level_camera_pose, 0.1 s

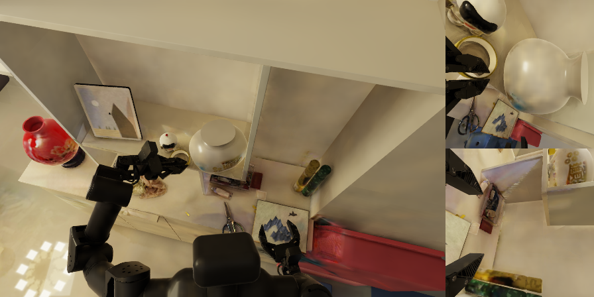R 212 1073 262, -17 26 95, 98 1 18, 103. L -151 929 442, 75 58 32, 39 0 -92, 11. Camera 1268, 0 87 49, 100 0 0
R553768315483526595598501518103 L462732360575558532539500408011

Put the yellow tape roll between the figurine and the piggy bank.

L462732361575558532539501408000
